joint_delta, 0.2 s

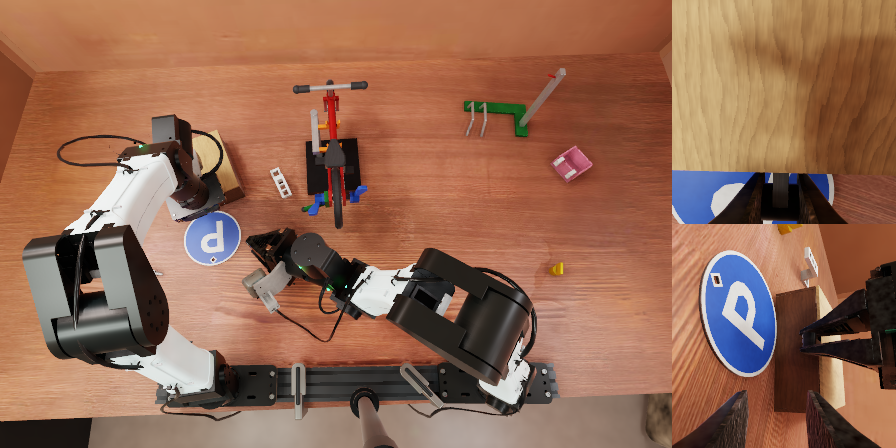R joints 58 119 48 51 -8 -75, 255 194 76, 39 86 -33, 40 17 90, 30. L joints 8 107 69 -48 -1 -15, 345 301 56, 9 4 -99, 39 -92 0, 18. Camera 60 23 786, 32 2 -95, -1 -100 -2

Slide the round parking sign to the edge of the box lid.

R500500500500500500499 L500494495495501495494
